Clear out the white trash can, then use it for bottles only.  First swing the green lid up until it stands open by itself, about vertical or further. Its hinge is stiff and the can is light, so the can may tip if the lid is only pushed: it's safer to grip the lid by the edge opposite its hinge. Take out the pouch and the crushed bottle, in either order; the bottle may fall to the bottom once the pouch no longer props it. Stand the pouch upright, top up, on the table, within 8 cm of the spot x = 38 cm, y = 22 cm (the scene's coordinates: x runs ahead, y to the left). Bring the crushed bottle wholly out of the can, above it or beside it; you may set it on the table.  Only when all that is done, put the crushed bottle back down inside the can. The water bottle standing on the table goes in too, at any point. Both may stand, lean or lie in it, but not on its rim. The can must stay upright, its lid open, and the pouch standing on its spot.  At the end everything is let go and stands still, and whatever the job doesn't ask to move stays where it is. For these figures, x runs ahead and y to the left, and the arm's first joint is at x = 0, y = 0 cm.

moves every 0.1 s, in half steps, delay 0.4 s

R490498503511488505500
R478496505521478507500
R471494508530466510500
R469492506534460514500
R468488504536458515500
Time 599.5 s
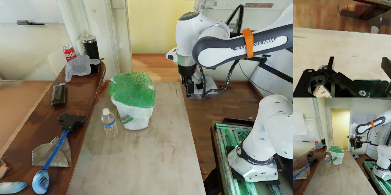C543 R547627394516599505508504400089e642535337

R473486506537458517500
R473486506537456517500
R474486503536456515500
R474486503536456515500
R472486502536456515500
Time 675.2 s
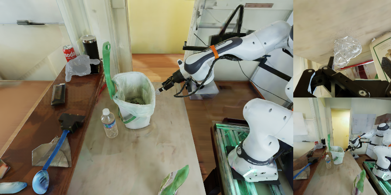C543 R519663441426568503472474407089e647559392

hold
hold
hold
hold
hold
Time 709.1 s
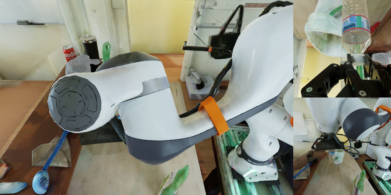C543 R476589347491570571401499488029e598538328

R584414574500488498490
R575422581500488498490
R559442563500492498490
R545452569502492498490
R535456580504492497490
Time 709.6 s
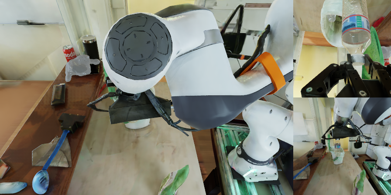C543 R489576355485571569402499480029e612534343

R529456595504492497490
R520462578502494498490e538506525
R509468584500492500490e535506524
R500472591502490500490
R495472601504488499490
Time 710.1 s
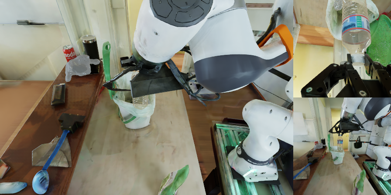C543 R495571368482571568403500475029e621534354

R497474581502492500490
R493478586502492500490
R487478588502490502490
R481480601502488502490
R487480584502492502490
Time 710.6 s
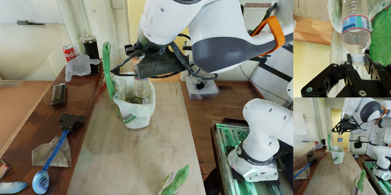C543 R494570381479572567405500469029e625535358

R485482587502492500490
R481482589502492500490
R476482594504490499490
R481480585504492499490
R482476579504494501490e489498493
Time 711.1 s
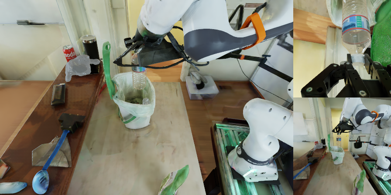C543 R490571395474572564407500463029e627536362

R481472569504496501490e486496488
R482472565506496501490
R484474561
R485472554506500497490
R486470548
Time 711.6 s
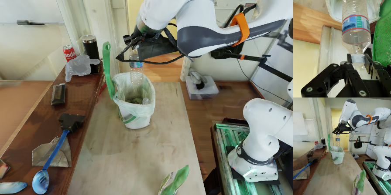C543 R487573406469572562410498456029e627537363

R488466544504502499490
R487466542
R487466540502500500490
R489468540
R490466534
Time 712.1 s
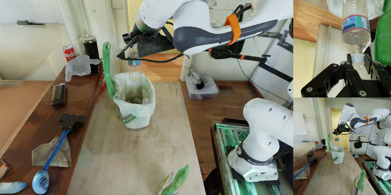C543 R485575411467572562411499454029e626537363

R493466527
R493464521
R494464519
R494464519
R494464519
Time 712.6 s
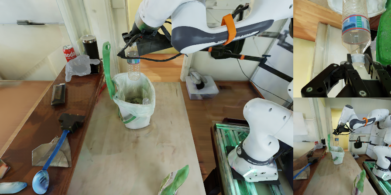C543 R484575415466571561412499453029e625537363

R494466519
R494466519
R496468517
R498470514
R498472514
R500474514
R500474514
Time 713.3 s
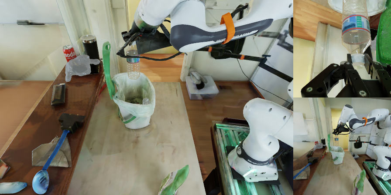C543 R483574415466571561412499453029e625537363

R500474514
R500474512
R500474512
R500478512
R501482510
R501484508
R501484508
R501484508
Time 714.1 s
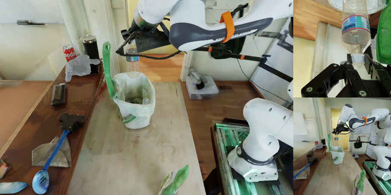C543 R483572416466571562412499453029e624537362

R501484508
R503486508
R503486508
R503488508
R503490506
R503490506
R503490506
R505490505
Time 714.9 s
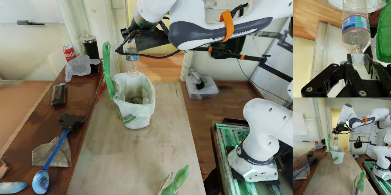C543 R483572416466571562412499453029e624536362

R505492505
R505492505
R504492503
R504492503
R504492503
R505492505
R505522505
R507552505
R506568503
R504586501
R502592502
R503584504503502506490
R503588506505502505490
R503590506505502505490e494496485
R503582506505502505490
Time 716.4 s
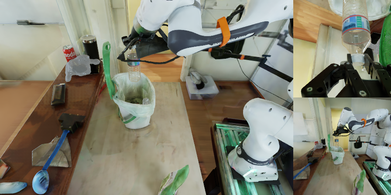C543 R483584416469573561412501453029e623536362

R505586507505502505490
R503588508505502505490
R503584508503502506490
R503578506503502506490
R503564506503502506490
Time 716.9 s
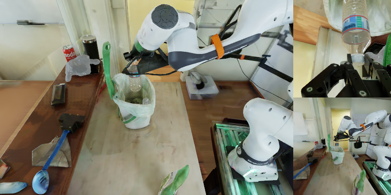C543 R484598416469573561412502453029e621536361

R503554506503502506490
R503542506503502506490
R501534504503502506490
R501530504503500506490
R501528504503500506490
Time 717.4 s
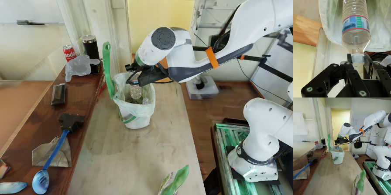C543 R484613416469572562411502454029e617535357

R503528504
R503522504
R502522502
R502522502
R504520501
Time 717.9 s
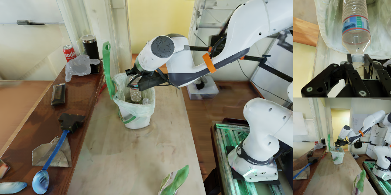C543 R484617417469572562411502454029e614535355

R504516501
R504510501
R502508502
R502506502
R502506502
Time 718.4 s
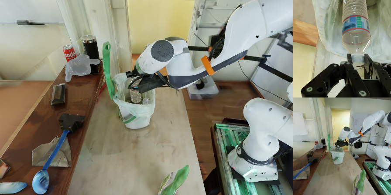C543 R484619417469572562411502454029e613535354

R502506502
R502506502
R502506502
R504508501
R504506501
R504504499
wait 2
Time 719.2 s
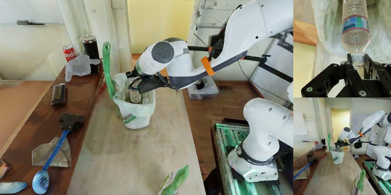C543 R484620417468571563411501454029e613535354

hold
R502504500
R502508500
R502508500500500500537
R500506500500500500537
R500504500500500500537
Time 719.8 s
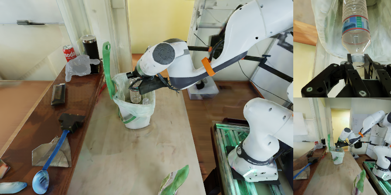C543 R484620417468571563411500454029e613535354

R500502502500500500530
R500502502500500500522
R500502502500502500513
R500502502500502500505
hold
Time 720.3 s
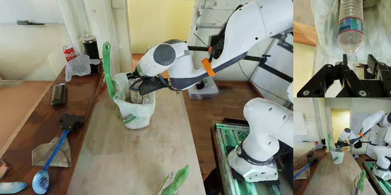C543 R484621417467571562411500454052e613535354

hold
hold
hold
hold
hold
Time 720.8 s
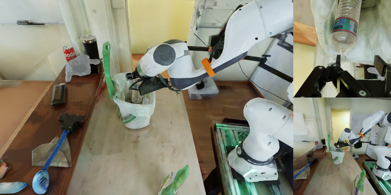C543 R484621417467571563411500454066e613535354

hold
R505474489500500500505
R511450476500500500505
R518424469491500495510
R528404468483500492505
R535404475470498484508
R538412483461496479500
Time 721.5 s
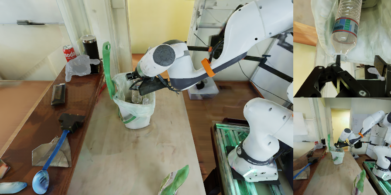C543 R484620416468571563411500455072e615535356

R538422485456494475506
R534430481454494474500
R530436480452492472505
R525438478452492472500
R523438479452492472505e453500496
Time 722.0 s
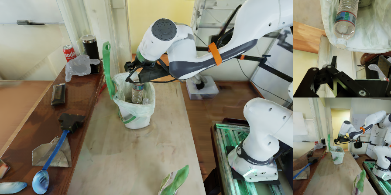C543 R487606414473581553410498457080e621536361

R523434479452492472500e437498482
R518450482467492478500
R510462483484492484500
R505478479494492489500
R505490477494494489500
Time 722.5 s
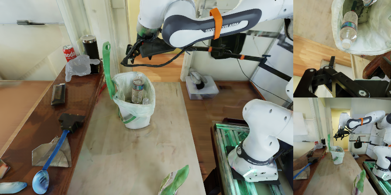C543 R492596414484595526410497457088e620537364

R507496479495494491500
R510496483495494491500
R510494483495494493500
R510494483493494493500
R510494483493494493500
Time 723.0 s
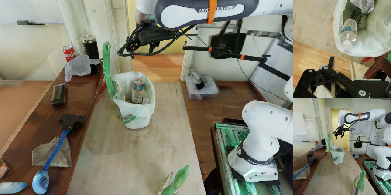C543 R492592414488597521410498456088e615537363

R510496483493494493500
R510496483495494493500
R510496481495494493500
R510496481495494493500
R510496481495494493500
R510496481493494493500
R510496481493494493500
R508496485495494495500
R506496487495496495500
R507496489495496495500
R507496489495496495500
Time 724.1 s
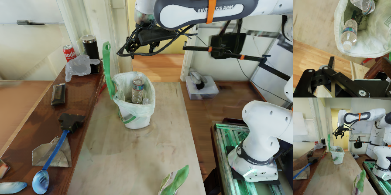C543 R493591413489597520410499456088e614537362

R507496489495496495500
R506496487496496497500
R506498487496496497500
R506498487496496497500
